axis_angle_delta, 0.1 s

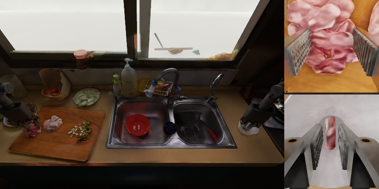R 477 -635 207, 0 -13 -99, -34 -93 12, 18. L 473 646 208, 0 0 -100, 27 -96 0, 47. Base. Camera 61 -3 938, 68 0 -73, 0 -100 1

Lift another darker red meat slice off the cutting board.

right position: -0.3 -0.1 0.7; rotation: -0.20 0.96 -0.21 0.2; gripper: 2.0
left position: -0.1 0.0 0.0; rotation: -0.77 -0.19 -0.61 0.1; gripper: 4.1
base: 0.0 0.0 0.0
